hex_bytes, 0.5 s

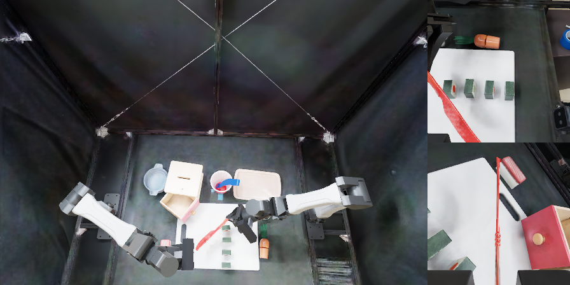R 75 1144 216, -79 58 -21, -57 -56 61, 6. L -74 1058 55, 75 66 1, 1 -1 -100, 30. Camera 1246, 1 90 44, 100 -1 0

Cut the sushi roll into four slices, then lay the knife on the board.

6328D399D88091254DFFF8017FB8037FF8047FE978
